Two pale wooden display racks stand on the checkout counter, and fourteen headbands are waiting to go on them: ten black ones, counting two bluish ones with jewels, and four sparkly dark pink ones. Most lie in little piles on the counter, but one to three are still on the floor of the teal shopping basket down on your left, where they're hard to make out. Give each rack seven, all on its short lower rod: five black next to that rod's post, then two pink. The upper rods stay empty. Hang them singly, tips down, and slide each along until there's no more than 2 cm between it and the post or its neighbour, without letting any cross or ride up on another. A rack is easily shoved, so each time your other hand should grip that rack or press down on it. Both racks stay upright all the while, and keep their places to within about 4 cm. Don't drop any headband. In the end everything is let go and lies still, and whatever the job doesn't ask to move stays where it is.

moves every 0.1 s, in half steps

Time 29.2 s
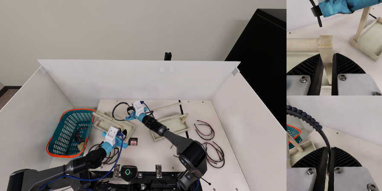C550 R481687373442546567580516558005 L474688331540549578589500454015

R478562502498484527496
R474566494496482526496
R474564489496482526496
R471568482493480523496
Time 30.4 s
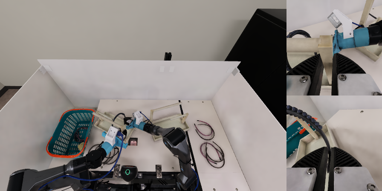C550 R469716367419535547559544568005 L474688331540549578589500454015

R484514481499490508496
R483512482499492508496
R485510483500492506496
R483510482500492506496
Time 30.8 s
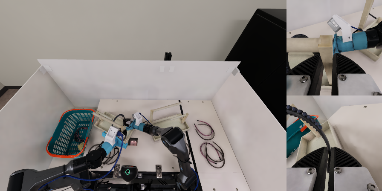C550 R468719365418535545557546568005 L474688331540549578589499454015

R485510485500492506496
R486504486500492506496
R489498489501494507496
R490492492502494505496
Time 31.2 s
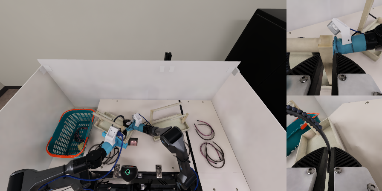C550 R467721364417535544556548568005 L474688331540549578589499454015

R491490494502494505496
R492492493502494505496
R491492494502496505496
R495494496
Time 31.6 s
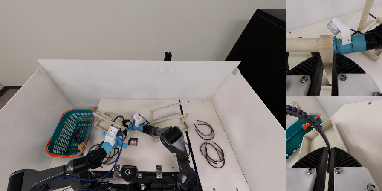C550 R466721364416533542554548569005 L474688331540549578589499454015

R496496498
hold
hold
hold
R491498507497498492496
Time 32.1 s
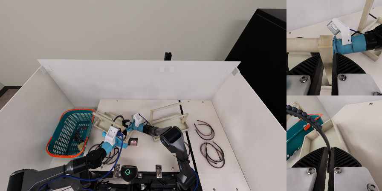C550 R466720364415532542553548570005 L474688331540549578589499454015

R484496513493496484496
R464502524497496490496
R452504532505496498496
R441506539512498507496
